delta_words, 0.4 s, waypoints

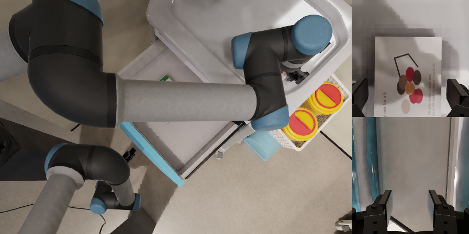R -205 1122 109, 56 -64 53, -47 -77 -44, 36. L 326 729 333, 18 97 18, 69 0 -73, 76. Camera 755, 0 97 24, 100 0 0

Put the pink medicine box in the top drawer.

R right 0 tipaway 0 close 1 L right 1 up 1 away 1 ccw 1 close 40
